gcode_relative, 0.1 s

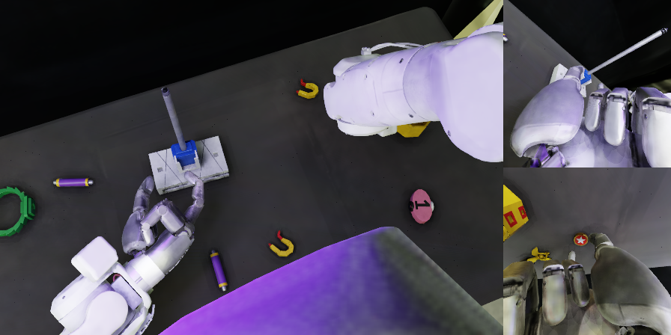R 531 -309 29, 0 0 -100, -61 80 0, 46, tips -33 -68 203, -30 -123 201, -14 -76 99, 6 -79 90, 22 -88 79. L 468 58 125, 96 -27 12, -28 -96 9, 50, tips -50 68 198, -46 126 199, -18 73 100, 1 74 93, 22 80 85. Camera 187 29 789, 35 -14 -93, -37 -93 0

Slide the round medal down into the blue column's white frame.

T1 G91 G1 X0.3 Y-0.1 Z-1.6 A0.0 B0.0 C0.0 S46.8
T2 G91 G1 X0.0 Y0.0 Z0.0 A0.0 B0.0 C0.0 S52.2
